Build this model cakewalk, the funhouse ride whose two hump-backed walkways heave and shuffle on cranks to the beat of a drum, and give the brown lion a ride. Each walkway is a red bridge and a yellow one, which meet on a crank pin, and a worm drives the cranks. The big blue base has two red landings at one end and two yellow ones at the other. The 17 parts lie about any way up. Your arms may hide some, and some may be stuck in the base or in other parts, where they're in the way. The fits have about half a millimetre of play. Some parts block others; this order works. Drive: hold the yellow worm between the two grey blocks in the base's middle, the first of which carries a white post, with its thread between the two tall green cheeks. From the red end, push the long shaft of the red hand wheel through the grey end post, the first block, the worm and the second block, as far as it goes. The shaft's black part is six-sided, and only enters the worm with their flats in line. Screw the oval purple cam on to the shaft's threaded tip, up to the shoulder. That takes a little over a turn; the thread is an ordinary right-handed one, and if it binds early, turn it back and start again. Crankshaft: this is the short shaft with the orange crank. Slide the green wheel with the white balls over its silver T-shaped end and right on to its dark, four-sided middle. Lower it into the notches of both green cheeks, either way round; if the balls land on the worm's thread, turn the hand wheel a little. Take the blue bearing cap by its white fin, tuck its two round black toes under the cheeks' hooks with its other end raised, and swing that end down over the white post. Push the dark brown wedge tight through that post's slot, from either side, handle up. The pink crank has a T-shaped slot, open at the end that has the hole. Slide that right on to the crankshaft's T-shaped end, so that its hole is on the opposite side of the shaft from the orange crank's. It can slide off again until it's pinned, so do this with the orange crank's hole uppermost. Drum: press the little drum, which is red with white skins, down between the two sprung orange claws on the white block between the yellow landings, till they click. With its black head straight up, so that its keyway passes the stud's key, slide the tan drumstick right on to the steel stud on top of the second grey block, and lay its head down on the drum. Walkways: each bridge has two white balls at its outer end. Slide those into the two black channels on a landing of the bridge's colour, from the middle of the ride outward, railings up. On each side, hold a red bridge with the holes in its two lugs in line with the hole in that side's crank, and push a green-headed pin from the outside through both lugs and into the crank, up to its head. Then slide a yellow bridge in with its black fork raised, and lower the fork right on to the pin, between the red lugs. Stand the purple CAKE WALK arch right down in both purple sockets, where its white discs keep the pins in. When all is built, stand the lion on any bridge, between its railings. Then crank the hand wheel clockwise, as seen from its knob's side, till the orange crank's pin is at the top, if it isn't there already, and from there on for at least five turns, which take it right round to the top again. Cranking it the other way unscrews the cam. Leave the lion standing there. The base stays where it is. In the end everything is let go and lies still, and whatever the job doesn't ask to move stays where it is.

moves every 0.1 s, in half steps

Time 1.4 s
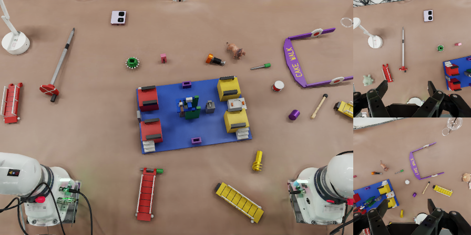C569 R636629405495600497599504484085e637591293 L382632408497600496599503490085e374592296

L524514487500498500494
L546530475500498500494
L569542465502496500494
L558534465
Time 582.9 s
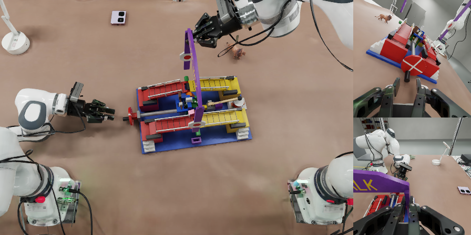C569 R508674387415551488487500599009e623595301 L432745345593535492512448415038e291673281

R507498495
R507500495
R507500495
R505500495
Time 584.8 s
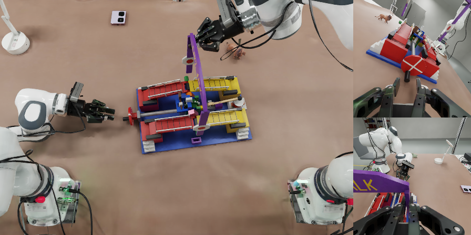C569 R510678384415551486484501599009e624594301 L432745345593535492512448415038e291673281

R490528510
R488524512
R488522512
R488518512
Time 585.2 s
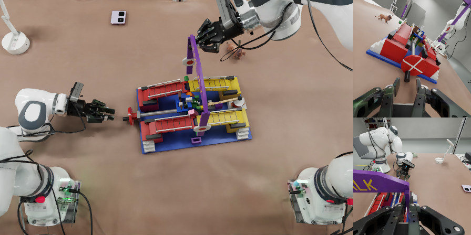C569 R510679384415551485484501599009e624595302 L432745345593535492512448415038e291673281

R488516512
R488516512
R488516512
R488516512
R488514512
R488508514
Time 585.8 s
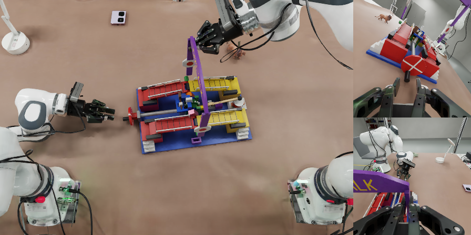C569 R510681384415551484483502599009e624595303 L432745345593535492512448415038e291673281

R488502514
R490496512
R491494508
R493492505
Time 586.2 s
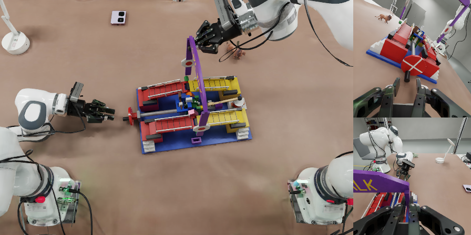C569 R510682385415550484483502598009e623596305 L432745345593535492512448415038e291673281

R493492505
R494494503
R498498502
hold
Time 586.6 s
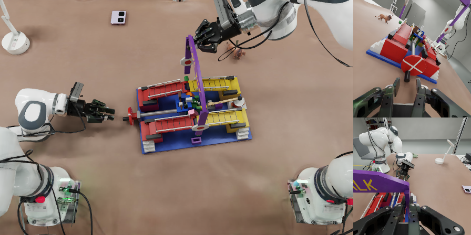C569 R509681386415550485483501599009e623596305 L432745345593535492512448415038e291673281

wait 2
R500500502
R501502504
R501506504
R501508504
R500512502
R500516502
R500522500
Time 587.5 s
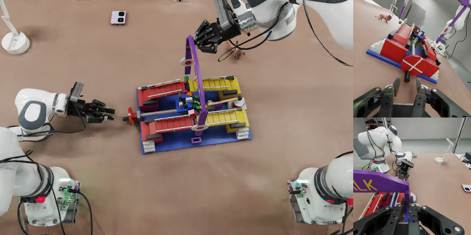C569 R509683386415550485483501599009e623596306 L432745345593535492512448415038e291673281

R500524500
R498520498
R498518498
R498518498
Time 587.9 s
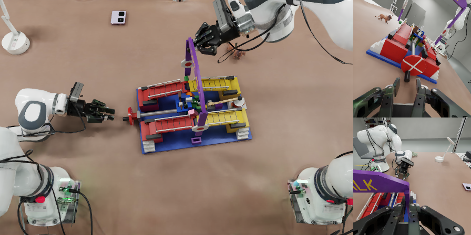C569 R509686387415551485483502599009e623597308 L432745345593535492512448415038e291673281

R498516498
R499516496
R499514496
R499510496
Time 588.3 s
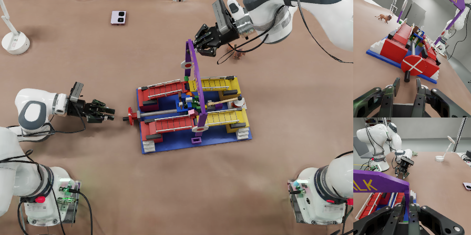C569 R509688387415551485483502599009e623598309 L432745345593535492512448415038e291673281

R499506496
R499502496
R499500496
R499502496
